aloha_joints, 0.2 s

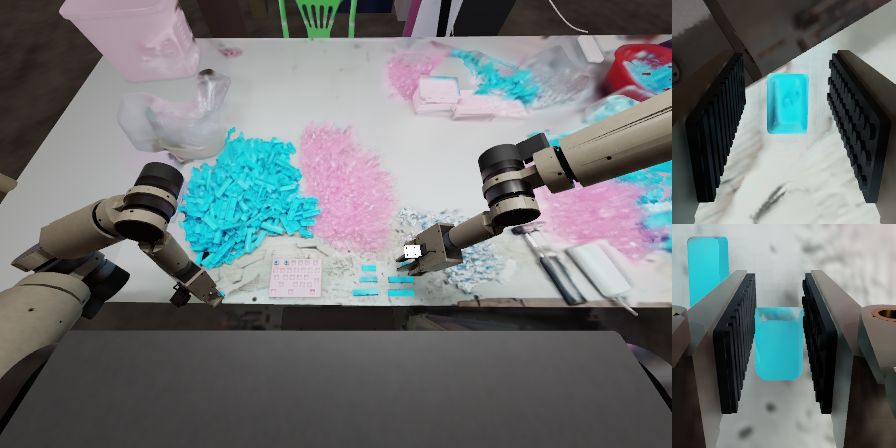R joints 15 84 125 94 -88 19 -6, 323 -170 42, 0 28 -96, 100 1 0, 17. L joints 21 75 -22 -104 107 -118 -51, 237 319 42, -21 13 -97, 52 85 0, 30. Base. Head 0 66. Camera 172 2 640, 41 1 -91, 0 -100 -1
[0.359, 1.307, -0.392, -1.813, 1.859, -2.052, -0.891, 0.40, 0.256, 1.473, 2.180, 1.647, -1.528, 0.332, -0.101, 0.22, 0.000, 0.000, 0.000, 0.000, 1.151]

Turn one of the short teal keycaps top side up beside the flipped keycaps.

[0.381, 1.294, -0.375, -1.805, 1.889, -2.026, -0.867, 0.41, 0.247, 1.572, 2.208, 1.572, -1.456, 0.469, -0.102, 0.15, 0.000, 0.000, 0.000, 0.000, 1.151]
